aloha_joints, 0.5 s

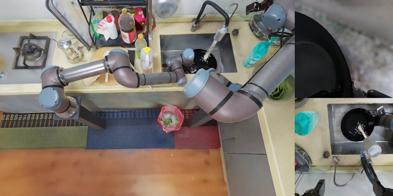R joints 44 -127 111 -94 -71 -41, 369 -582 428, 47 -2 -88, 1 100 -1, 88. L joints 13 -3 24 -123 -88 -103, 356 -366 -174, 10 -19 -98, -45 87 -21, 12. Camera -292 -25 1095, 31 0 -95, -2 -100 -1
[0.228, -0.057, 0.426, -2.145, -1.529, -1.801, 0.14, 0.770, -2.224, 1.940, -1.648, -1.241, -0.718, 1.00]

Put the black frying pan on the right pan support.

[0.167, -0.305, 0.642, -2.235, -1.395, -2.005, 0.00, 0.770, -2.224, 1.940, -1.648, -1.241, -0.718, 1.00]
